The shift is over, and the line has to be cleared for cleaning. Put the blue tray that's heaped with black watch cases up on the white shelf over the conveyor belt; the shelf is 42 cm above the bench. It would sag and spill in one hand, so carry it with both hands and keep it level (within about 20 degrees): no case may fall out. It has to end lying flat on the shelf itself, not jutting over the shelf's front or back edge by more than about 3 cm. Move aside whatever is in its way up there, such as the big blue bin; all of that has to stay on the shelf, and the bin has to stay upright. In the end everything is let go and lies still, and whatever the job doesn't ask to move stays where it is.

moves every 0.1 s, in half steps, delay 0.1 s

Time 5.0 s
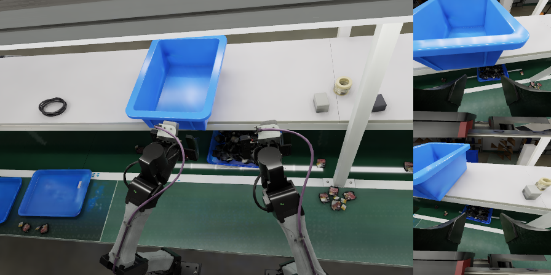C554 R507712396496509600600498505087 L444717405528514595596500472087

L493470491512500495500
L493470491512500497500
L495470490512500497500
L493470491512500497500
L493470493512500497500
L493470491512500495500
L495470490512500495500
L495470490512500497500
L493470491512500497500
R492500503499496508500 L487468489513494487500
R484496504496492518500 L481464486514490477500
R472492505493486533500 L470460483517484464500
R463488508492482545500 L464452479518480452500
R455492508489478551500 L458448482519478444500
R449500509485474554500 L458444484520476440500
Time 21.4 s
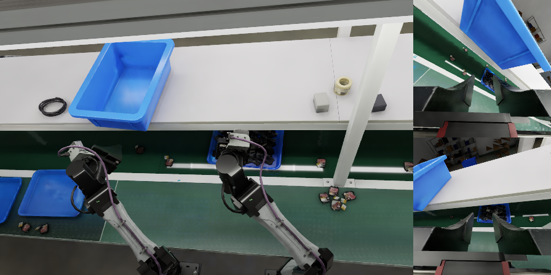C554 R483718399505505600597521494047 L378724404494518598578439515047

R504502496 L522488494505508508500
R500506498 L519488492505506508500
R498508500 L519488492505506508500
R498508500 L520488494505506508500
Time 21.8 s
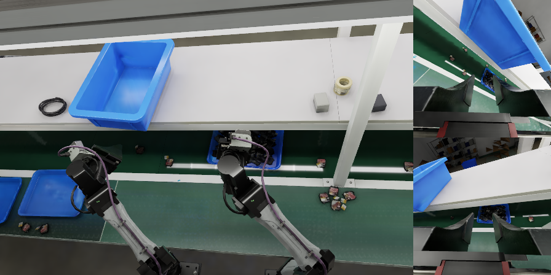C554 R484717398505504600597522494047 L379724404495518598578440515047

R498508500 L520488494505506508500
R498508500 L519488492505506508500
R498508500 L520488494505506508500
R498508500 L520488494505506508500
R502518502 L526500496503508508500
R506528503496500500500 L530510497503510508500
R516550504494500505500 L544536502501512508500
R523558506495498509500 L551558507499514508500
R525560506497496514500 L551562513501514510500
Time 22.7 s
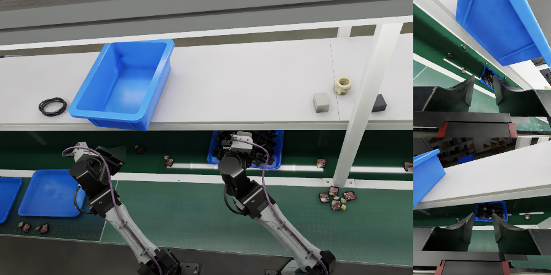C554 R487725399508508599598518490047 L383729404499521598578439514047

R517554508500494518495 L544556516505512514495
R513552511500492522495 L540552518507512515495
R509552511500490522500 L540550518508510517500
R509554513502490522500 L540548520510510517500
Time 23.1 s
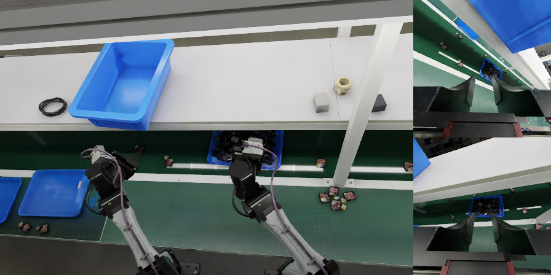C554 R494738400510515598597519487043 L391743406507526596578438511043

R507554511502490522500 L540550522510510517500
R507550513502490524500 L538548522509510515500
R507548515504490524500 L537548527509510515500
R508548519504490524500 L537546529511510515500
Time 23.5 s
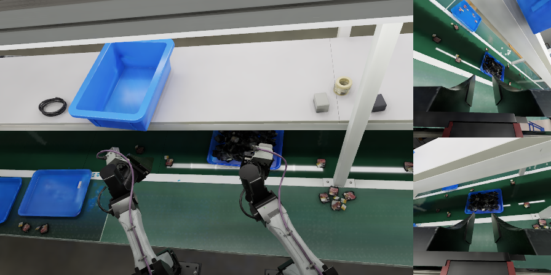C554 R499752401509520597596523486043 L399756409513530594579440508043

R506548520504490522500 L539546530511510515500
R506544524504490522500 L539544534513510515500
R506542526506490522500 L538544539513510513500
R507540527506490522500 L536546543511510513500
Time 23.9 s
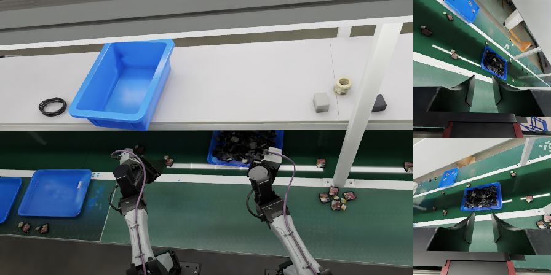C554 R505765403508526596595527485043 L406768412519533593581442504043

R507540531506490522500 L535552549509508511495
R506540538506490522500 L537554551509508511495
R506546542504490520500 L537552551511508509500
R505554548502490518495 L537550553511508509500
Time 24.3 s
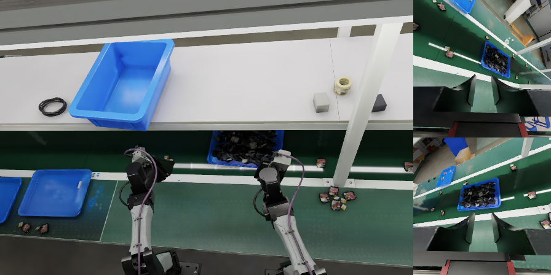C554 R510776405507529596593532484043 L413779417523536590582443501039

R507554550504490518495 L538546557511510509500
R507550552504490518500 L540544558513510507500
R509548553506490518500 L542544560513510507500
R509544557506490516500 L542546560513510507500
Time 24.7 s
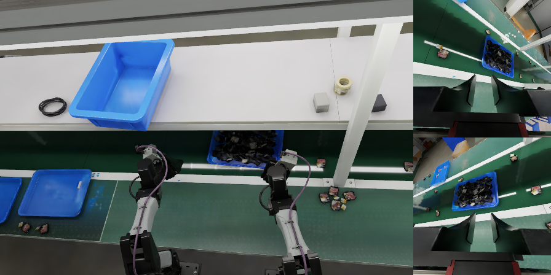C554 R515788411505534594592536482038 L419791425528539588583444499039

R509544557506490516500 L542542560513508507500
R510542559506490516500 L540538562513508507500
R510544561506490516500 L542532566513508505500
R510542563506490516500 L541526572515510505500
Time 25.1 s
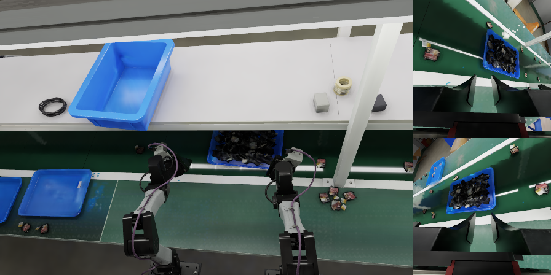C554 R520799418503538593590539481038 L425803432531543585584445497039

R511536569507492515500 L542514582516510504500
R513524577509492515500 L542508586518510504500
R514512585513492513500 L544508586518510504500
R514508587513492513500 L544512582516510504495
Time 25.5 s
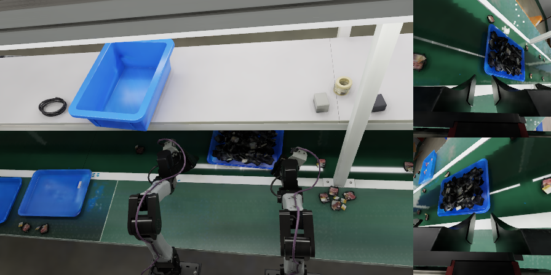C554 R524812424500543590588542479038 L431813441535545582584445495039

R512508581511492511500 L541512576515508505495
R509508571511492511500 L537506569515508505500
R506506562509494511500 L532502559515506505500
R501500550509494509500 L526496546515506505500
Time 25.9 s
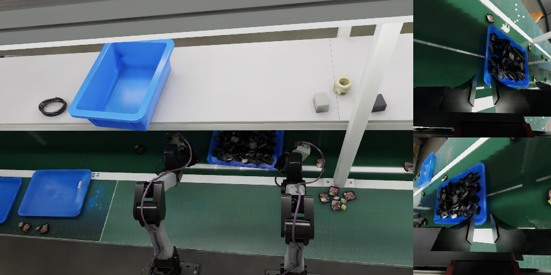C554 R528817434498543590587545480038 L435818451537545581584446492034

R500498544509494509495 L524496540514506503500
R500498542509496507500 L524494536514506503500
R502500540509496507500 L524494536512506503500
R500500538507496507500 L523494532512506503500
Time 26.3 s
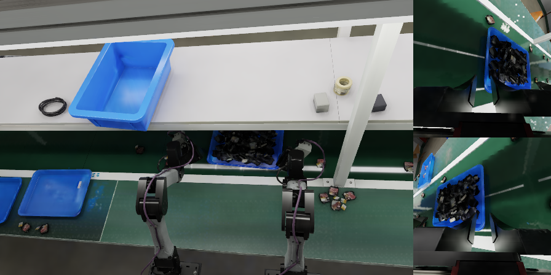C554 R529819437497543590587546481034 L437820455538545581584446491034

R499498536509496507500 L523494530512506503500
R499498536507496507500 L523498526510506503500
R499498530507496507500 L522496522510506503500
R497498528507496507500 L522494522510506503500
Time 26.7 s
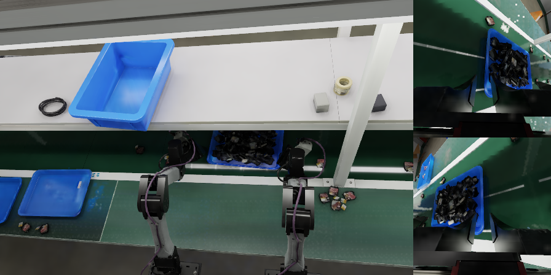C554 R530820440497543590587546481034 L438822458538545581584446491034

R496500526507496507500 L520494520510506503500
R496498526507496507500 L518494518510504503500
R496496524507496507500 L517496514510504503500
R496492524507496507500 L517494512510504503500
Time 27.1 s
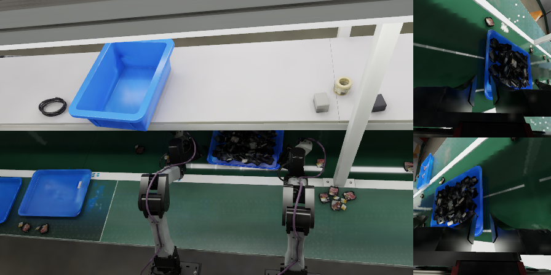C554 R531821440496544590586547481034 L438822459538544581584446490034

R494492523507496507500 L517492512510504503500
R494494523507498507500 L515492513510504503500
R494496521507498505500 L517492512510504503500
R494496521507498505500 L517492512510504503500
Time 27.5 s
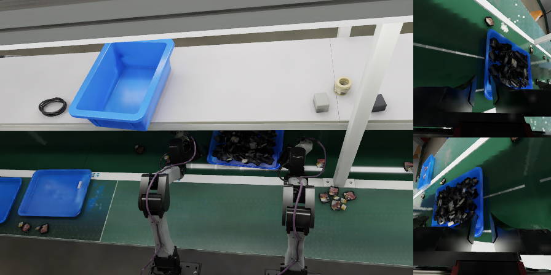C554 R531820441496543590586547481034 L439822459539544581583446490034

R494498521507496505500 L515492513510504503500
R496496520507498505500 L515492513510504503500
R494498521507498505500 L515492513510504503500
R494498521507498505500 L515492513510504503500
R494498521507498505500 L515492513510504503500
R496498520507498505500 L513492513510504503500
R496498520507498505500 L507490511508502503500
R494496517505496506500 L501490508506500501500
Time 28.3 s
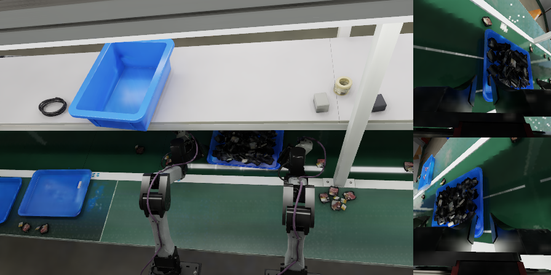C554 R531821441496543590586547481034 L441822460540543581584447487034

R494490517507496505500 L499494506
R496490516507496505500 L500494504
R495492515506498503500 L500496504
R495492515504498504500 L500496502
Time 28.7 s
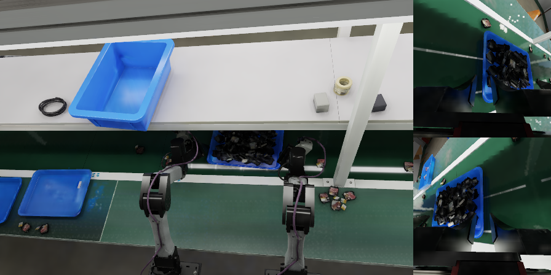C554 R531821442496543590586548482034 L441821460540542582584448486034

R495492515504498504500 L500496502
R497494514504498504500
R497494514504498504500
R497494514504498504500
R495494515504498504500
R497494514504498504500
R497496510
R497496508
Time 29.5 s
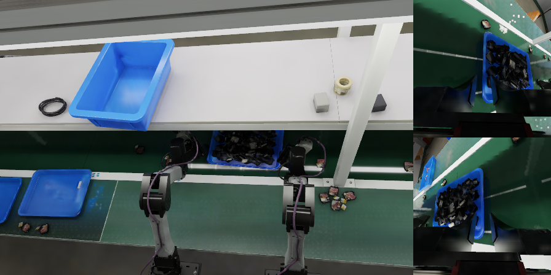C554 R531820442496542591586548482034 L441821461539541582584448486034

R497496508
R491504511 L504508500
R487510513 L508514499
R481520516 L516526498
R480526518 L520538498
R474526519 L520544496
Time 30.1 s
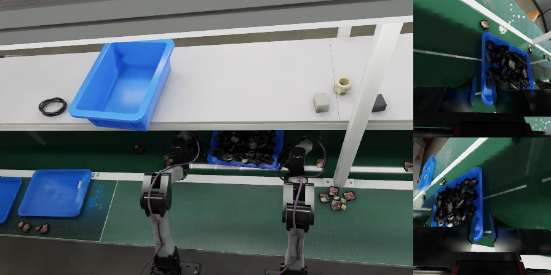C554 R530823443495542590585549481034 L443822461540540582584448485034

R470526521 L518544494
R472520519506500501493 L514538495498498498492
R480516518506502501493 L511536493498498498492
R485510515506502499489 L507532491496498498488
